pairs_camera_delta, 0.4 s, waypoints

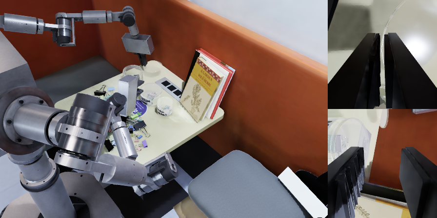R -103 -96 1264, 33 -36 87, 12 -90 -41, 31. L -103 -242 1545, 19 66 73, 89 19 -41, 4. Camera 939, -1 -72 -69

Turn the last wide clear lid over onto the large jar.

R: grip=-1 | L: position x=+2 y=-33 z=-29 rotation rx=-0.1 ry=+0.5 rz=-0.5 grip=-4
